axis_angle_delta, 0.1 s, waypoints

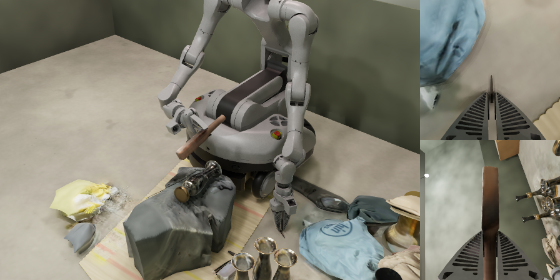R 523 148 532, 34 92 21, -20 29 -94, 27. L 316 411 21, 4 7 -100, 87 -49 0, 13. Camera 1588 1107 1470, -62 -55 -56, -66 75 0

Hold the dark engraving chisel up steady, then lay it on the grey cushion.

right position: 0.0 0.1 0.0; rotation: 0.91 0.39 0.13 0.2; gripper: 0.0
left position: 0.3 0.3 0.0; rotation: -0.95 0.29 0.07 1.9; gripper: 1.3
